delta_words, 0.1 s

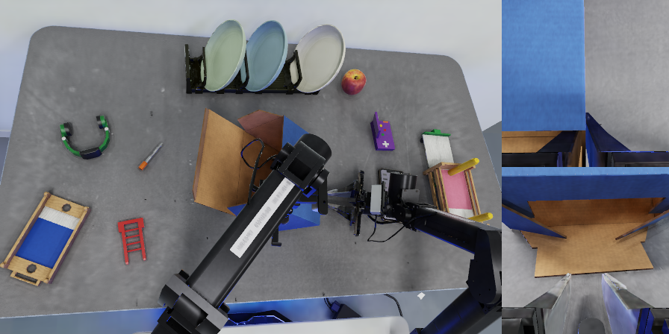R 355 834 248, -92 36 18, 19 0 98, 27. L 156 693 175, 1 100 -3, -6 -3 -100, 3. Camera 860, 16 92 36, 99 -17 0

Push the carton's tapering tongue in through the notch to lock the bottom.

R right 6 down 11 near 6 cw 1 tipright 1 close 27 L right 9 down 1 away 2 cw 1 tipright 2 close 3
